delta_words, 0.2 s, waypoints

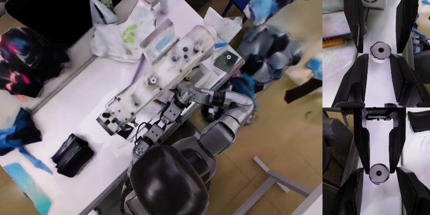R 17 717 -8, -53 58 -62, -76 0 65, 36. L 7 727 -22, 56 51 66, 76 0 -65, 24. Camera 792, 0 100 7, 100 0 0

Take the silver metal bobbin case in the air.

R right 2 up 1 away 1 tipnear 2 tipleft 1 open 1 L right 0 tipaway 0 close 6
